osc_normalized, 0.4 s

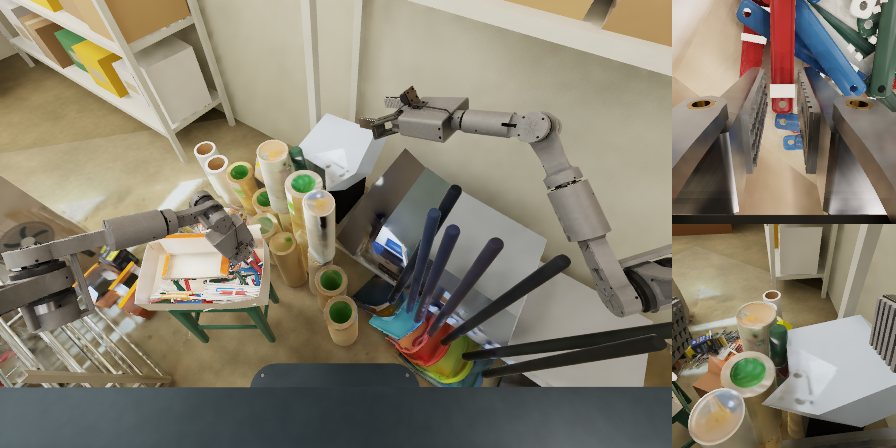R 666 -84 905, 62 69 -37, 75 -66 1, 81. L 523 266 483, 9 -8 -99, -70 70 -12, 16. Base. Camera 64 -1 1357, 56 0 -83, 0 -100 0

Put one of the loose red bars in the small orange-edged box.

[0.000, 0.000, 0.000, 0.000, 0.000, 0.000, -1.00, 0.003, -0.003, -0.052, -0.002, 0.000, 0.004, 0.57, 0.000, 0.000, 0.000]
